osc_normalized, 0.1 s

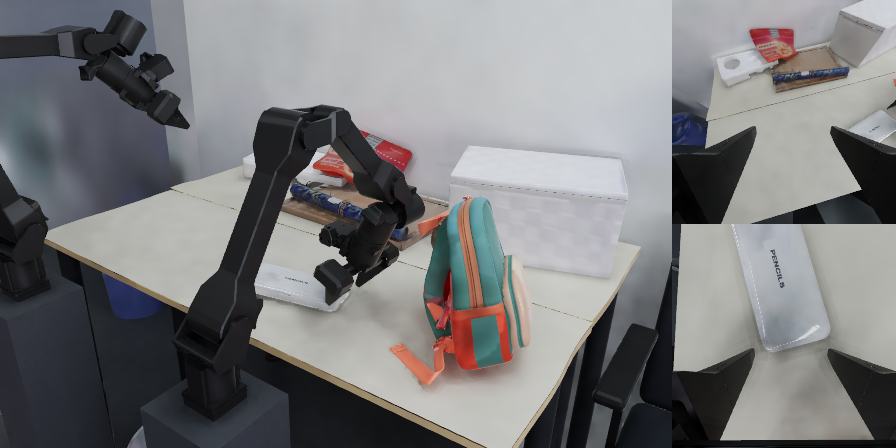R 372 -196 38, -1 41 -91, 100 -3 -3, 86. L 361 236 304, 71 -14 -69, -25 -96 -7, 86. Camera -426 -775 601, 73 55 -40, 60 -80 0

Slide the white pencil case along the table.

[-0.004, 0.000, -0.015, 0.000, 0.000, 0.000, -1.00, 0.003, -0.002, -0.012, 0.012, 0.008, -0.023, -1.00]
